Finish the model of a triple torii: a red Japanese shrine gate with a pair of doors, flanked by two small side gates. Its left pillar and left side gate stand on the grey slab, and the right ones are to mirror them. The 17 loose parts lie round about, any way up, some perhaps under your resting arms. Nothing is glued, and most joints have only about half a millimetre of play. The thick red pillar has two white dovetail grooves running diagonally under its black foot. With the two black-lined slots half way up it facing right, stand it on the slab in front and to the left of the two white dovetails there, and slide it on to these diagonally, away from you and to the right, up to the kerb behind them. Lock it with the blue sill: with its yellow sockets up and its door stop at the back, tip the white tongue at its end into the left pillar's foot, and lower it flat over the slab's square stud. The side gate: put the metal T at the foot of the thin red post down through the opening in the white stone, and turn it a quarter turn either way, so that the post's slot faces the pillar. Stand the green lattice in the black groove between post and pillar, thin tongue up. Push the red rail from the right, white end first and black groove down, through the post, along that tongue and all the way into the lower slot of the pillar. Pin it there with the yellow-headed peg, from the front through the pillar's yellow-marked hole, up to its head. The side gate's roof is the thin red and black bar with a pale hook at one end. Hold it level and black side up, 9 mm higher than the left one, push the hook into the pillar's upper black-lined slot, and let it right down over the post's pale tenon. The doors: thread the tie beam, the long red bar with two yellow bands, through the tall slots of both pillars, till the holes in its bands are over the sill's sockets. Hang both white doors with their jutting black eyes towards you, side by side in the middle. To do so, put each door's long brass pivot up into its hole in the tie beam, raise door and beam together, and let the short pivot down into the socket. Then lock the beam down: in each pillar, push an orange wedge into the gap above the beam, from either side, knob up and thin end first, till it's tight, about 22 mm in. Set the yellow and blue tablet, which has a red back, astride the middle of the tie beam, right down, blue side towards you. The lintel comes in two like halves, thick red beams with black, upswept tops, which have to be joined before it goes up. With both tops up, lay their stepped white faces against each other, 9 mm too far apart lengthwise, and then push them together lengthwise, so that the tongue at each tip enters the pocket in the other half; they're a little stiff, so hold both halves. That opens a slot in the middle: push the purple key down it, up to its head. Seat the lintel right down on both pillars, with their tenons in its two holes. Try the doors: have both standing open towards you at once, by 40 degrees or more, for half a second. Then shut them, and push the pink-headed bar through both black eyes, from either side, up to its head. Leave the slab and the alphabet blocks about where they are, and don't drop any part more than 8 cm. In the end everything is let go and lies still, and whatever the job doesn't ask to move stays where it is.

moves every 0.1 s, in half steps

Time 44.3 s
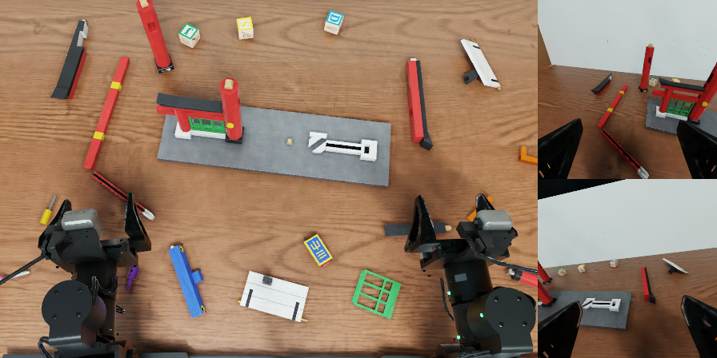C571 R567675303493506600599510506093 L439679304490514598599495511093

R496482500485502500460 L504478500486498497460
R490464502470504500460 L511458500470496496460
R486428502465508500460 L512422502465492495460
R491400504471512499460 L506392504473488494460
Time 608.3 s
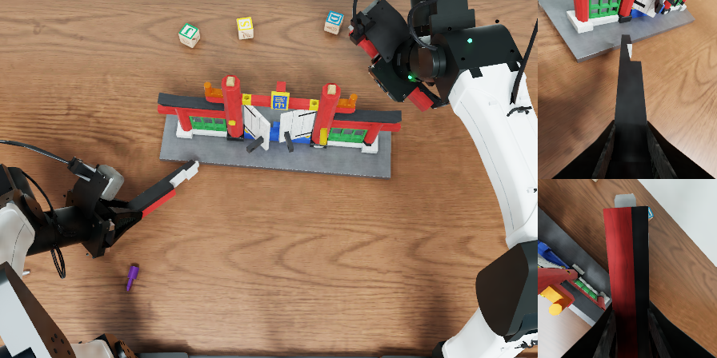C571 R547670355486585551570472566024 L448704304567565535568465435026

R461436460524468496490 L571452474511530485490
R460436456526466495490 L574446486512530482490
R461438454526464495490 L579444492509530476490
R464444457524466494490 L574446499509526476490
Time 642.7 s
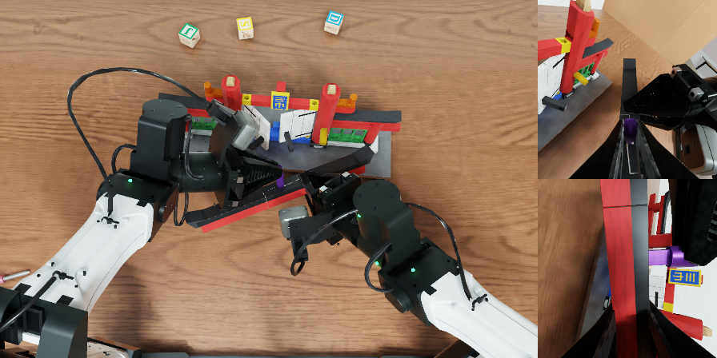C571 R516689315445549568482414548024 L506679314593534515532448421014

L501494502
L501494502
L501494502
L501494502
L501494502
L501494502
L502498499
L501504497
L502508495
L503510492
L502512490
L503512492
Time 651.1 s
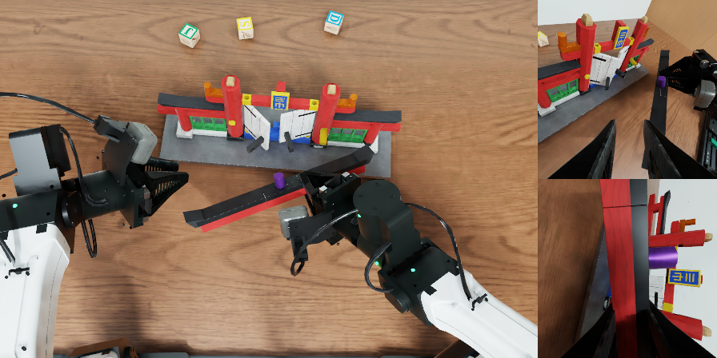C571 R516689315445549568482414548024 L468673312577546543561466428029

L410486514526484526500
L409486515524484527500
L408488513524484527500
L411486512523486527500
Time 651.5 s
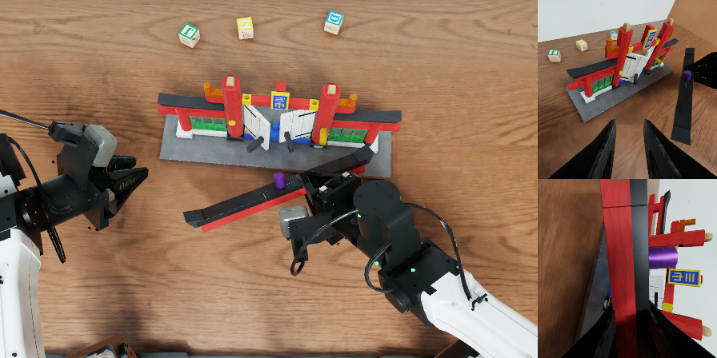C571 R516689315445549568482414548024 L453672313566549556572479434029

L411486510521486528500
L409486511521484528500
L409488511520484526500
L440494508512490519500
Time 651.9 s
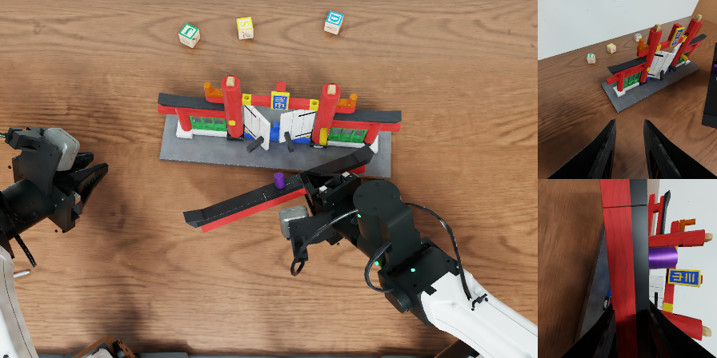C571 R516689315445549568482414548024 L440669314554550568580494440029

L468496507507498512500
R499472507503502501490 L485500506503502507500
R497444514510506502490 L487500506
R498418531519514505490 L487502506
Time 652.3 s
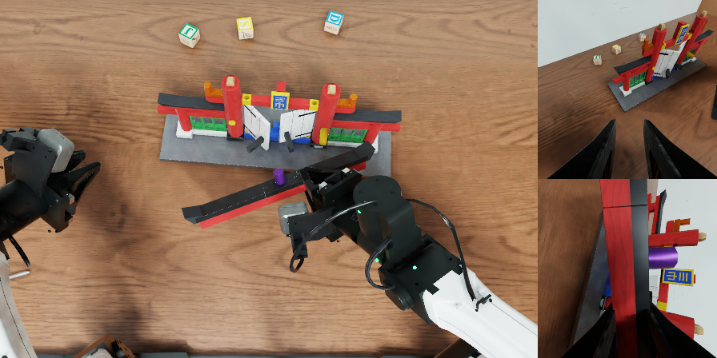C571 R515684316446547570483413546024 L438669315552550569580499440029

R501410543527520506490 L489504505
R502430540521520504490 L491504504
R504438544523524503490 L496502502
R502438551528528503490
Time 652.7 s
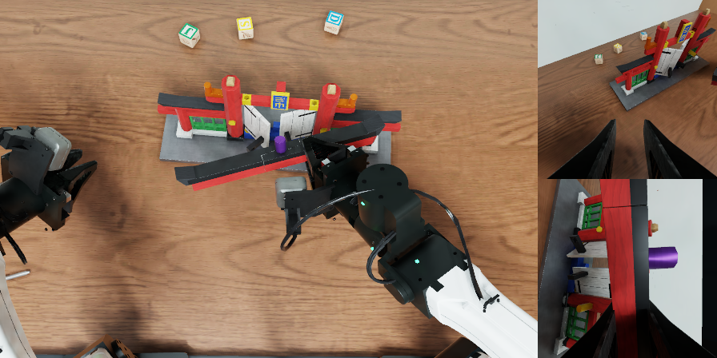C571 R515670323452534581491406534024 L437669315552551569580500440029

R501458543520522502490
R505470548520526500490
R506468554523530499490
R504464559528532499490
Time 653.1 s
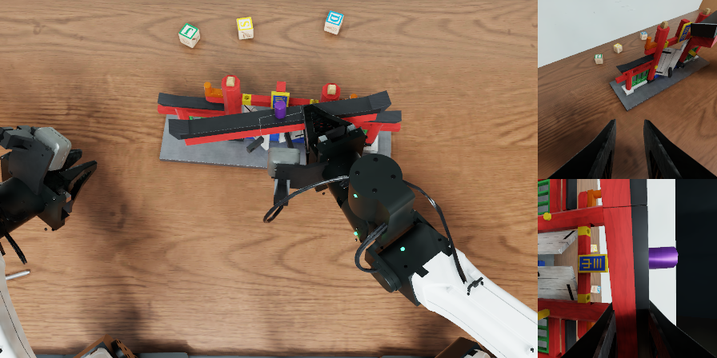C571 R515661332462519591498402519024 L437669315552551569580500440029

R507468558528532499490
R511486556523530499490
R514500553518528497490
R512520547512524497490
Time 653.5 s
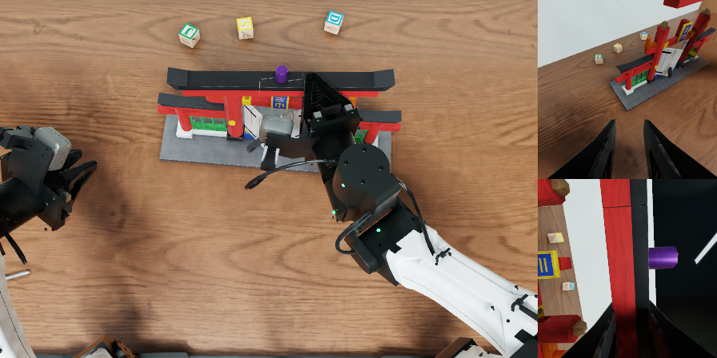C571 R516655341475503597502400503024 L437669315552551569580500440029

R511530541507518497490
R509530531503514497490
R505532522500508496490
R506526519501506497490
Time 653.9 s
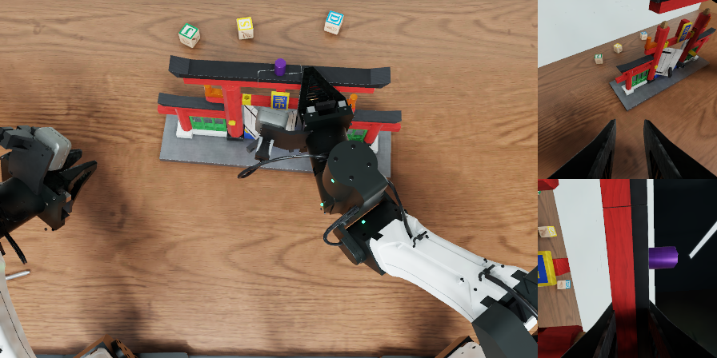C571 R515658344479500598502400500024 L437669315552551569580500440029

R506526519
R507528517
R506528515
R506528515
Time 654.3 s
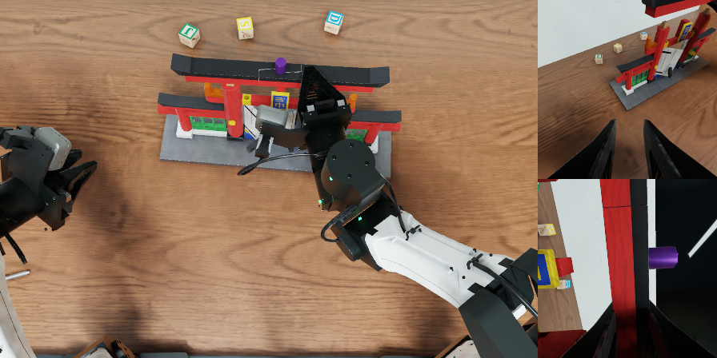C571 R516660346480499598501400499024 L437669315552551569580500440029

R504530515
R503528512
R503522507
R503516507
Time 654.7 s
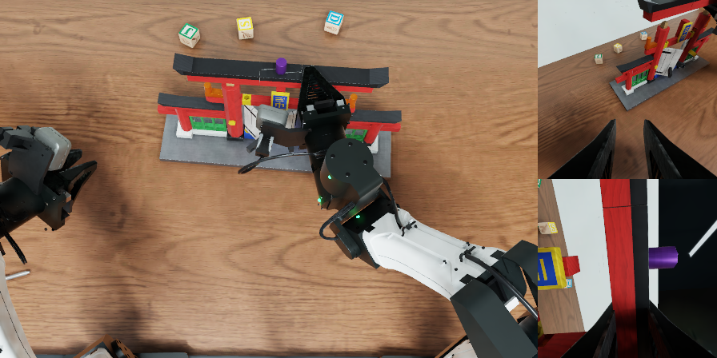C571 R516662347481499598501400499024 L437669315552551569580500440029

R502514506
R505514507
R505514507
R504514505
R501510502
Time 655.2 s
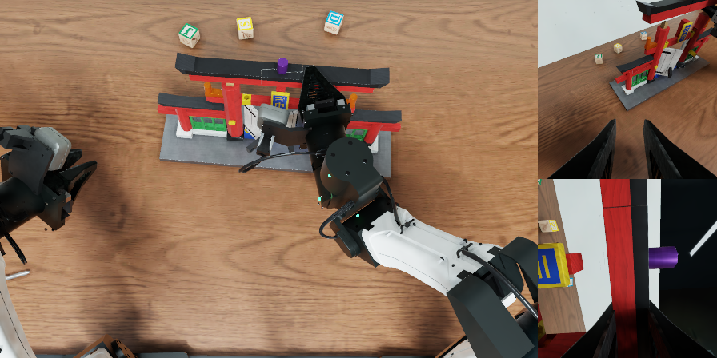C571 R517663348481500598501400500024 L437669315552551569580500440029

R500506500
hold
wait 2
R497506499502500499490
R497510497
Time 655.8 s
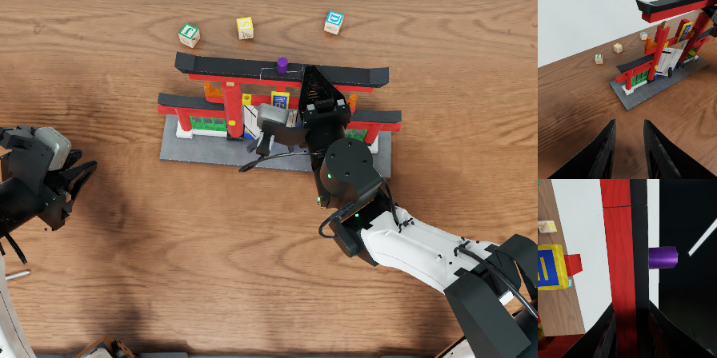C571 R516663348481498598501400499024 L437669315552551569580500440029

R497518497
R496522495499500498490
R498524494
R499528494
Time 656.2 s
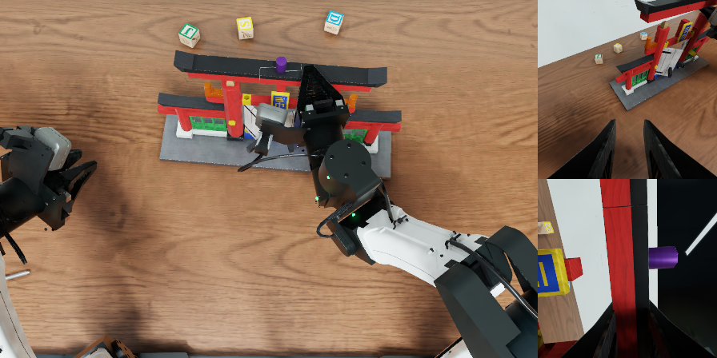C571 R516664349481496598502400496024 L437669315552551569580500440029

R501528491
R501530491496500495490
R502528490494500496490
R502530490494500496490
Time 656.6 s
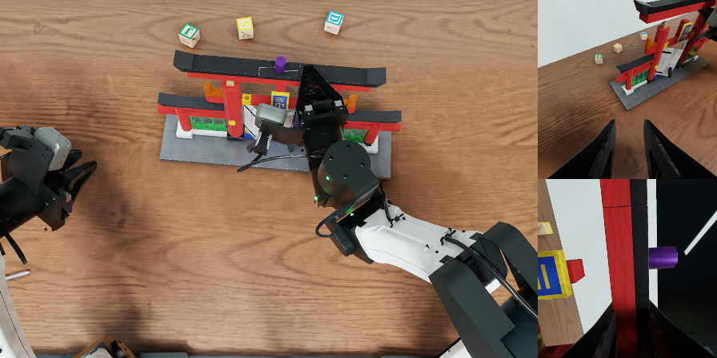C571 R516664349481495598503400495024 L437669315552551569580500440029

R502526490494500496490
R502528490494500496490
R502526490494500496490
R502526490494500496490
R503520492494500496490
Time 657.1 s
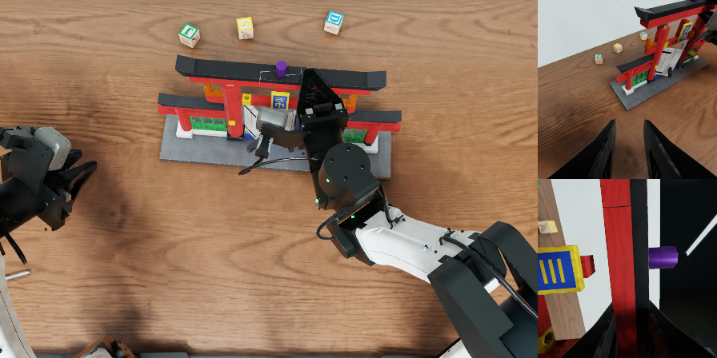C571 R516666348481497598502400497024 L437669315552551569580500440029

R502512495
R501506497
hold
hold
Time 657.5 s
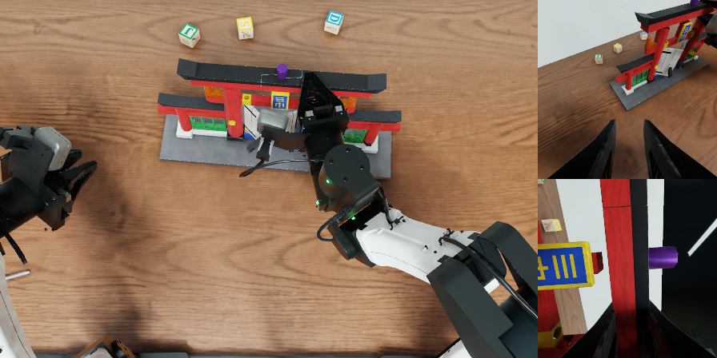C571 R517668348482498598501400498024 L437669315552551569580500440029

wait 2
R499496498
R499496498
R499496498
R499494498
R499496498
R503498501503502501490
R506502504
R507504506502502504490
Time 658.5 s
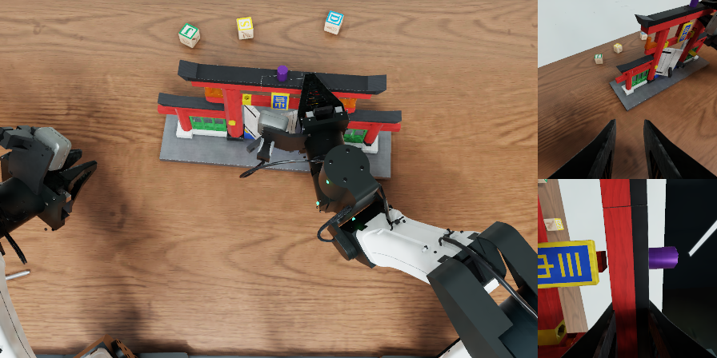C571 R517668348482499598500400499024 L437669315552551569580500440029

R505510507
R505516507
R505516507
R505518507
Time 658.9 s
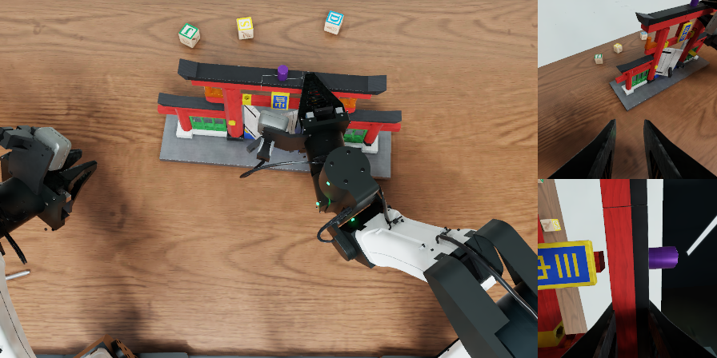C571 R517668348482497598501400497024 L437669315552551569580500440029

R505516507
R505516507
R505516507
R505516507
R503514503
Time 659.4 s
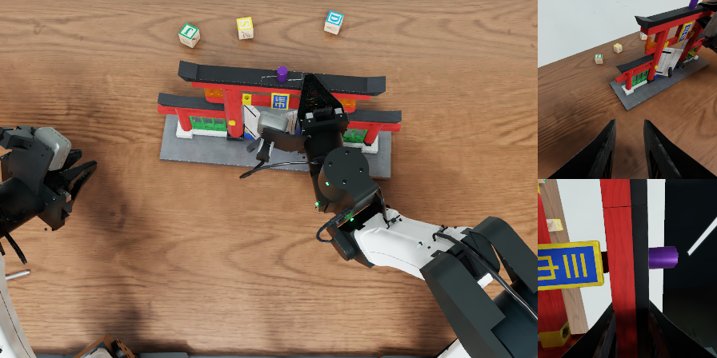C571 R517669348482497598501400498024 L437669315552551569580500440029

R501506502
R501508502
R501508502
R501508502
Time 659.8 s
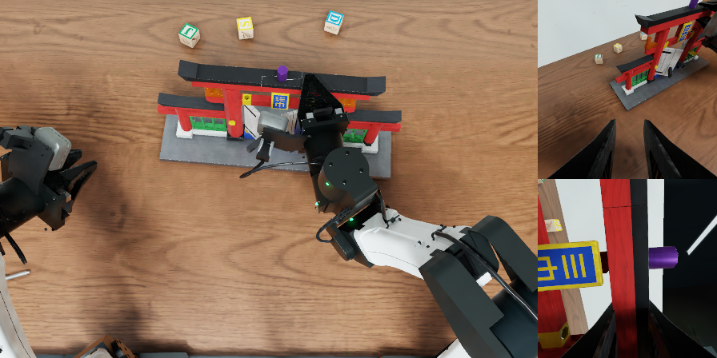C571 R517669348482497598502400497024 L437669315552551569580500440029

R501506502
R501506502
R501506502
R501506502
R500506500
R501506502
R500504500
R500500500500500500490
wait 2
R500500500500500500516
R500500500500500500516
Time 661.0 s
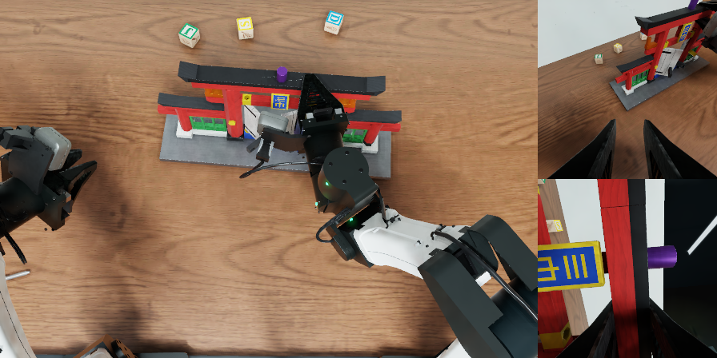C571 R517670348482498598503400498033 L437669315552551569580500440029

R500498500502500499511
R501488497
R501488497
R501488497
R501488497
R502488499
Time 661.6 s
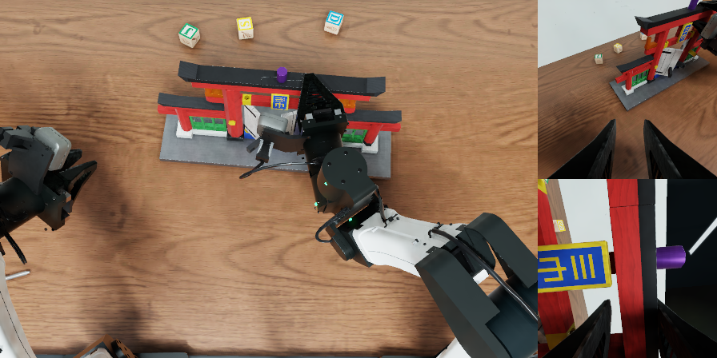C571 R517670348482498598502400498039 L437669315552551569580500440029

R502490499
R501492497
R499492498
R499492498
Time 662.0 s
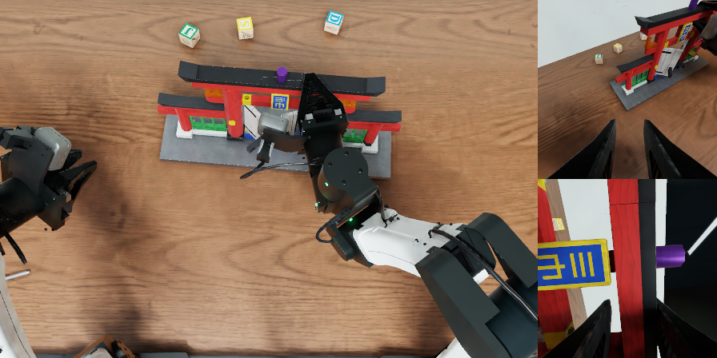C571 R517670348482498598501400498039 L437669315552551569580500440029

R499492498
R499492498
R499492498
R499492498
R500496500
hold
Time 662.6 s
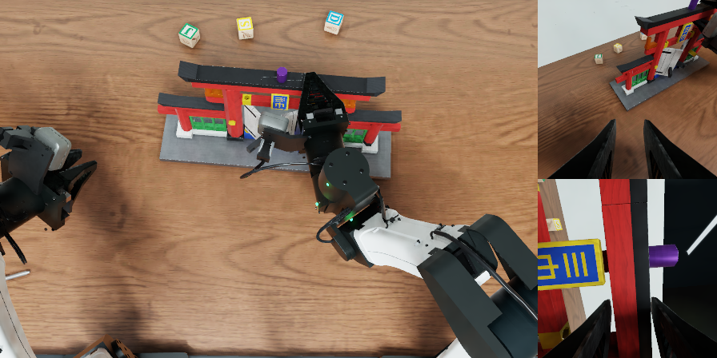C571 R517669348482497598502400497039 L437669315552551569580500440029

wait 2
R499500487
R501500476
R503498466
R503496466499500503500
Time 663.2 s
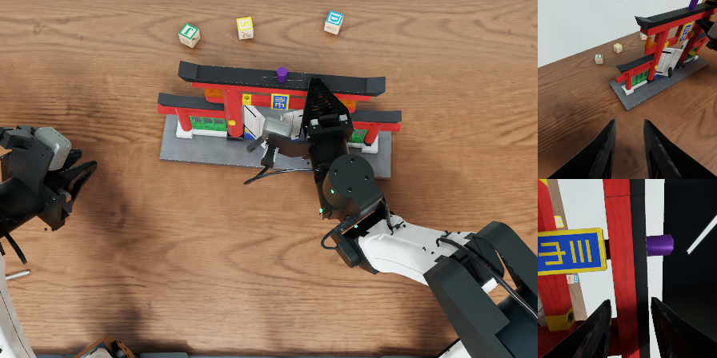C571 R519669345483497598502400497039 L437669315552551569580500440029

R501498467497498503500
R504500470496500506500
R509502476492500508500
R511506480489500511500
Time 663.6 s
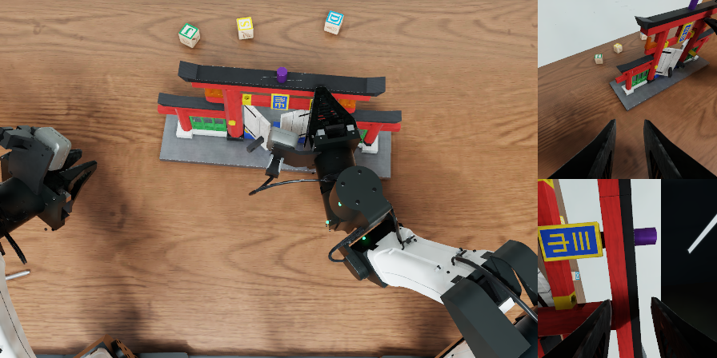C571 R521668341482498598503400499039 L437669315552551569580500440029

R516502482488500514500 L525512502500494500471
R519500483487500516500 L553524506502490499471
R520500485486498519500 L579542497495482493492
R519498490487498521500 L585554490488476488500
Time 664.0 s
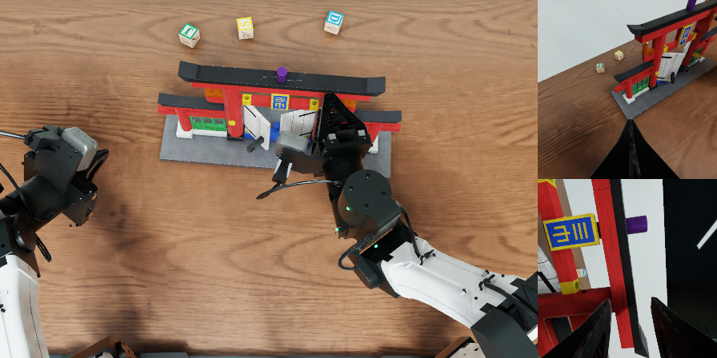C571 R524667338483503598509401505039 L445670318549547574580509441000

R523500492487498521500 L575560492485470485500
R522502491483498522500 L567564495483466486500
R524502490482496523500 L562566497484462487500
R523498488482496525500 L555566501485460489500
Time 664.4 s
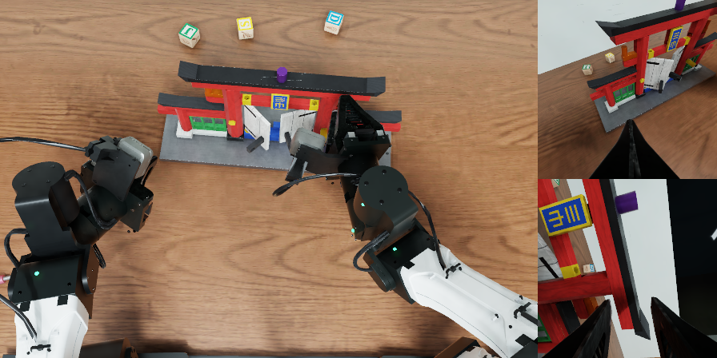C571 R529666336484510598518402513039 L461676318546545577584505446000

R528496488482496529500 L546566502485458491500
R529500486480496530500 L543568503487456495500
R529500486479496533500 L542566506489456496500
R529500486477494534500 L540568507490456498500
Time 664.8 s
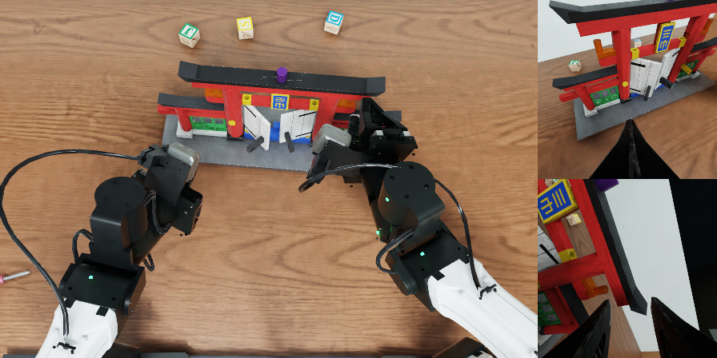C571 R536665334483518597530407522039 L476683318541545580589501454000

R529500486476494534500 L535570507493454499500
R525496487478492535500 L532564504496456500500
R521488489481492536500 L529564503496456502500
R519484490481492536500 L530560504496456502500
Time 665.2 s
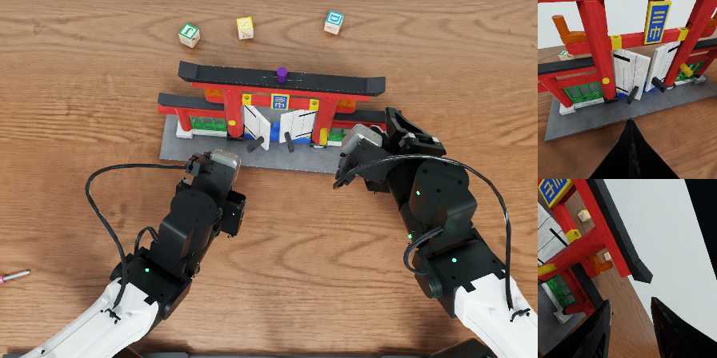C571 R544668330481529594542416534039 L488692319531546583594499465000

R518480492483492536500 L532556504498458501500
R517472495483492538500 L538538512504458498500
R519470494483492538500 L547520519509460496500
R517472493484490535500 L550520520511462495500
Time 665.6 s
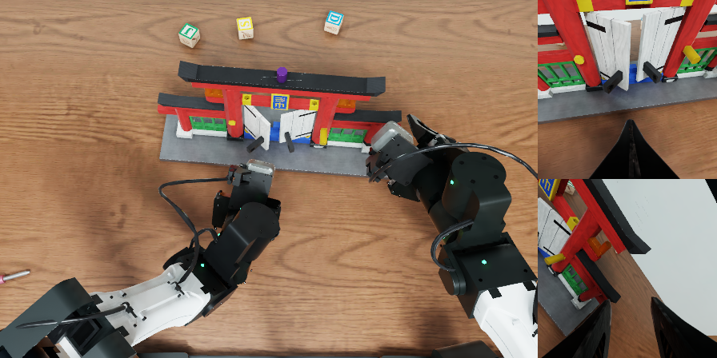C571 R551669328477537590555428543039 L499702319519549585597501477000

R521472489482490538500 L537520536511464495500
R529474486477490543500 L526522556511468495500
R514472492484490535500 L508508544509476496500
R511472491485488537500 L498500520506484498500
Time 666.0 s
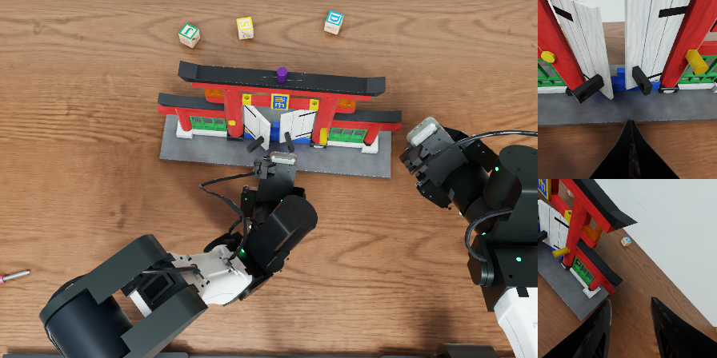C571 R559669325472544585566445551039 L506707325511547587599500487000

R520478487480488539500 L488490507506488498500
R535484485475490543500 L490492507506490499500
R533484486476488545500 L489494505504492500500
R529490486478486544500 L489494505504492500500
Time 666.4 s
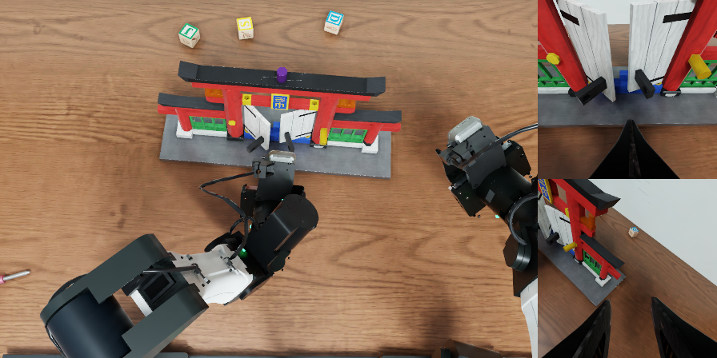C571 R569670321465551578577468556039 L505706326509546588599499490000

R522488491482484540500 L493496503504494500500
R515484494488484533500 L494496502
R503480501496484521500
R503480503499486518500
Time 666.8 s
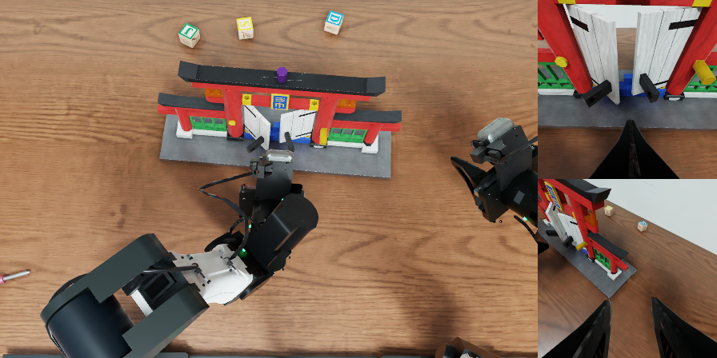C571 R573671319455552572579486559039 L504705327507545589600499492000

R506482504496488517500
R512486503496492517500
R511486504497492514500
R511486504497492514500
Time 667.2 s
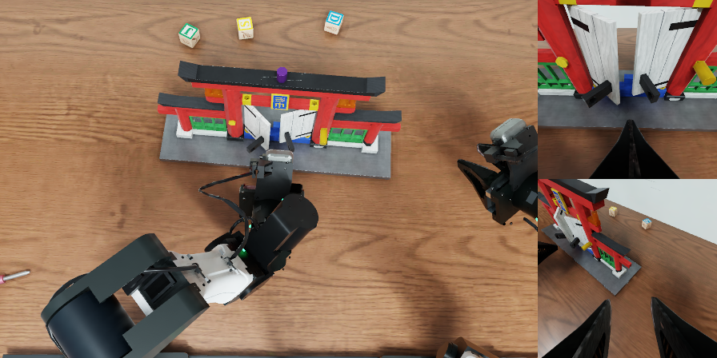C571 R575671317450552569579495561039 L504705327507544589600499492000

R511486506497492514500
R513488505499492513500
R508486508502494510500
R502484510505494507500
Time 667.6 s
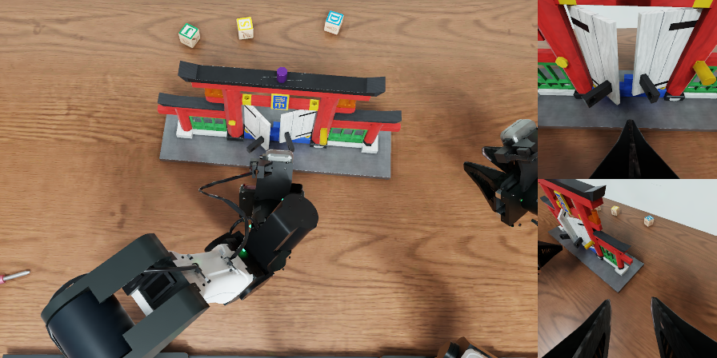C571 R577672317448552567579501561039 L504705327507544589600499492000

R498484510504494505500
R500484511504494505500
R500486511504496505500
R500486511502496506500
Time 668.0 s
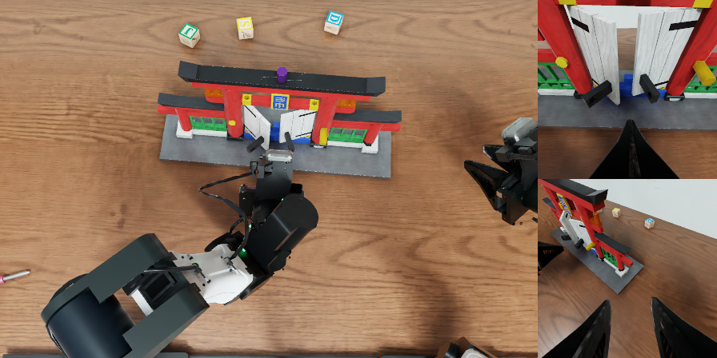C571 R577671317447551567578500562039 L504705327507544589600499492000

R501490506
R500494504
hold
hold
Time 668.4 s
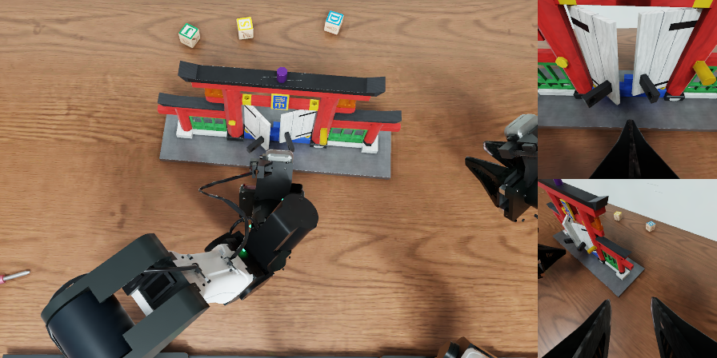C571 R577670318445550567578501563039 L504705327507544589600499492000

hold
hold
L502504514
L502504530
L505504541
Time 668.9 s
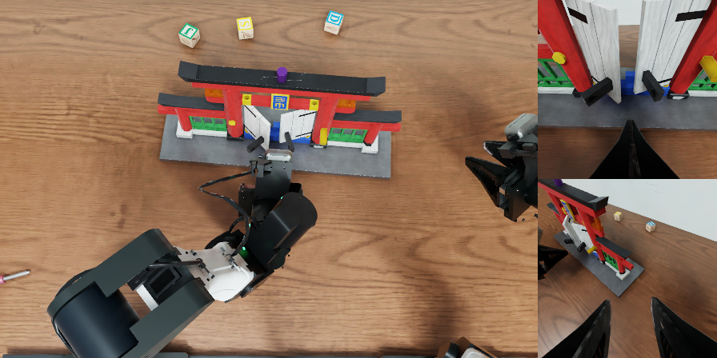C571 R577670318445550567578501563039 L503707328506546589600500493000

L509494546
L513488540
L512490534
L511488530
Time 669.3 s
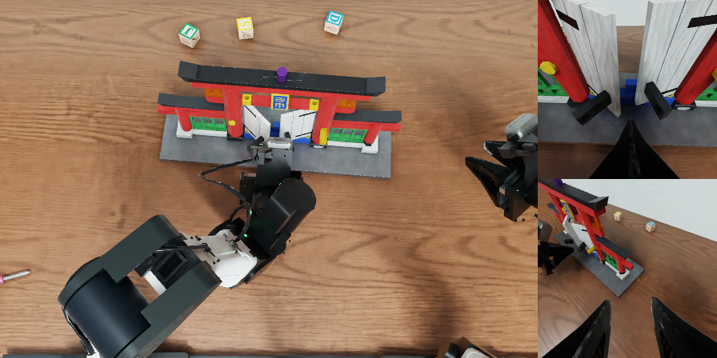C571 R577670318445550567578501563039 L504708333506546589600500493000

L509488531
L508488529
L507488527
L509488527
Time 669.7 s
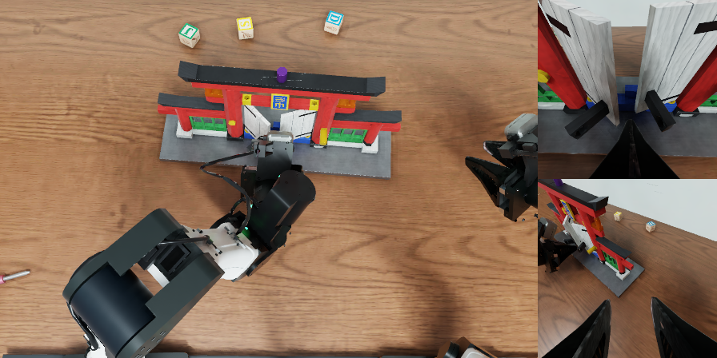C571 R577670318445550567578501563039 L504708336507546589600500493000

L508488525
L506488519
L506488515
L506488513
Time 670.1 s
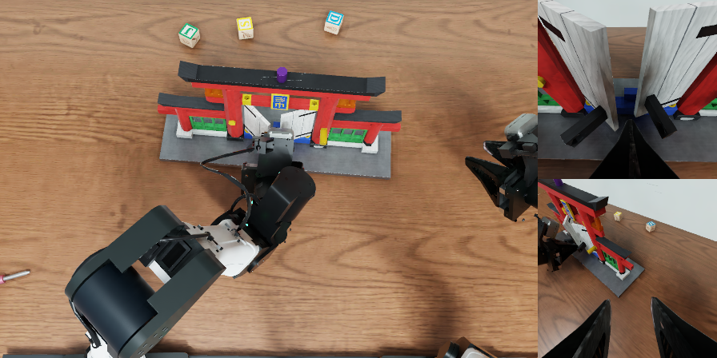C571 R577670318445550567578501563039 L504708337507546589600500493000

L506486513
L506486513
L505490511
L502494506
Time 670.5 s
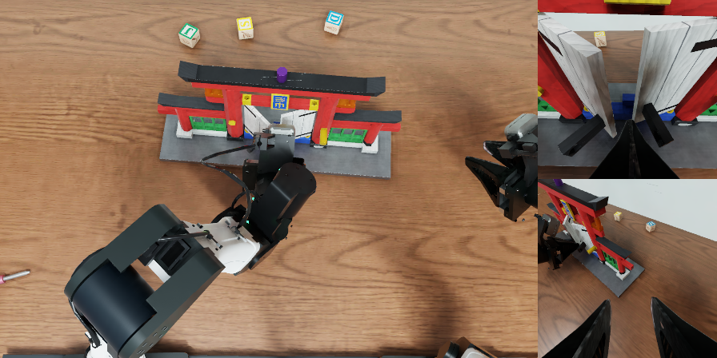C571 R577670318445550567578501563039 L505707338507545589600499492000

hold
hold
hold
L502498495500500500514
L505500487498500501506
